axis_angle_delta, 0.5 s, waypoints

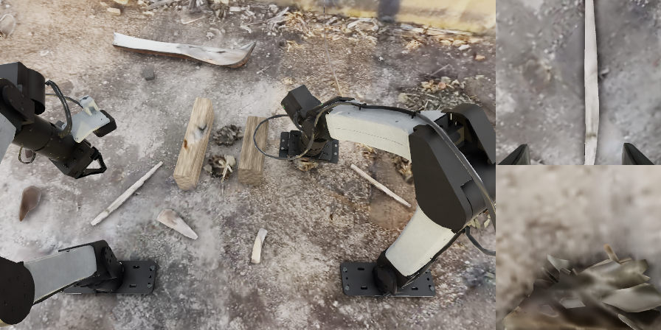R 310 -151 26, 24 -4 -97, -12 -99 1, 97. L 213 329 163, 17 -15 -97, -64 -77 1, 47. Camera -80 -6 711, 46 1 -89, 1 -100 -1

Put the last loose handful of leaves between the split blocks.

right position: -0.6 0.1 -1.5; rotation: 0.06 0.84 0.54 1.8; gripper: 8.0
left position: 0.0 0.0 0.0; rotation: -0.41 -0.11 -0.90 0.1; gripper: 4.6
